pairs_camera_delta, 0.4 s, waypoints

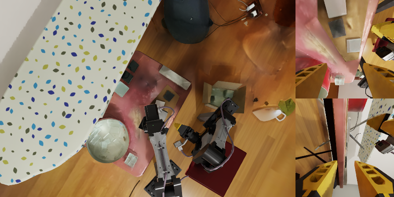R 152 144 1293, -81 -57 8, -4 -8 -100, 38. L 28 149 1203, -1 14 99, 90 43 -5, 79. Camera 1304, 1 -10 -99

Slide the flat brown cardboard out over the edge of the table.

R: position x=+0 y=+0 z=+0 rotation rx=-0.2 ry=+0.1 rz=-0.7 grip=-1 | L: position x=+23 y=-65 z=+5 rotation rx=-2.6 ry=+5.9 rz=+11.5 grip=+7
